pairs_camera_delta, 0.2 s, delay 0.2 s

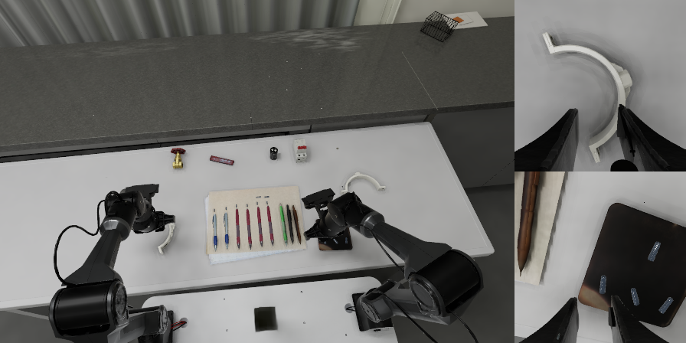R 196 186 919, 1 52 86, 93 -31 18, 20. L -294 152 916, -1 27 96, 99 -10 3, 29. Camera 942, -2 -52 -85

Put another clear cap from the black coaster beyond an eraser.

R: position x=+8 y=+9 z=+14 rotation rx=-0.6 ry=+4.5 rz=+5.6 grip=-1 | L: position x=+0 y=+0 z=+0 rotation rx=-0.1 ry=+0.0 rz=+0.0 grip=+1
